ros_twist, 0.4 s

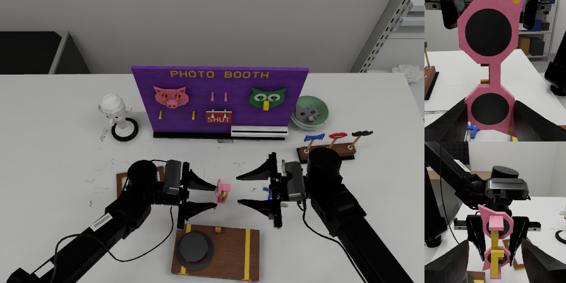R 242 -56 266, 2 100 -9, 100 -2 2, 50. L 247 7 202, -3 -99 -11, -100 3 0, 38. Camera 5 0 908, 49 1 -87, 1 -100 -1

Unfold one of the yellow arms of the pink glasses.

right_twist: {linear: {x: -0.016, y: 0.030, z: 0.017}, angular: {x: 0.20, y: 0.03, z: 0.00}}
right_gripper: {position: 0.030}
left_twist: {linear: {x: -0.012, y: 0.059, z: 0.079}, angular: {x: -0.24, y: 0.01, z: 0.01}}
left_gripper: {position: 0.000}
